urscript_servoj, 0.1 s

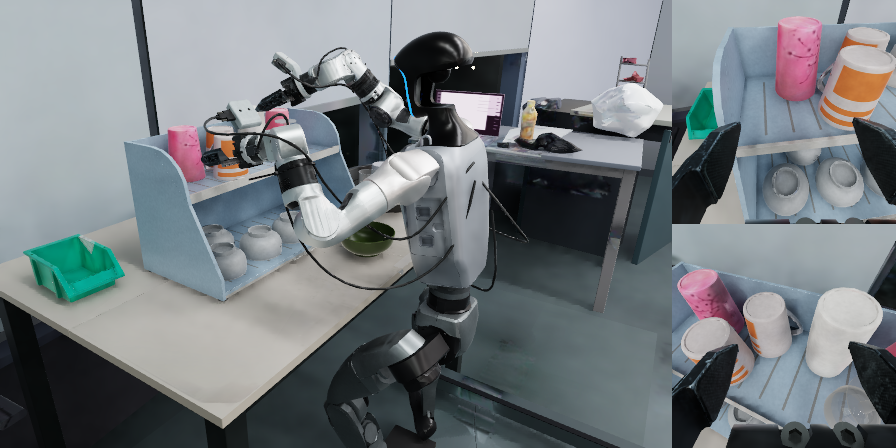R joints -108 -28 25 35 96 68 -46, 429 8 348, 82 35 -45, 36 -93 -5, 83. L joints -39 68 26 -18 -96 72 29, 354 229 287, 95 -16 -27, -16 -99 0, 83. Camera -343 922 528, 49 -78 -37, -85 -53 0
servoj([-1.8936, -0.4950, 0.4386, 0.6158, 1.6835, 1.1817, -0.8047]) # right
rq_move(1) # right
servoj([-0.6883, 1.1793, 0.4488, -0.3210, -1.6825, 1.2567, 0.5044]) # left
rq_move(1) # left

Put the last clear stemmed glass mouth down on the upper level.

servoj([-1.8887, -0.5452, 0.4111, 0.6418, 1.7045, 1.1982, -0.8244]) # right
rq_move(0) # right
rq_move(0) # left
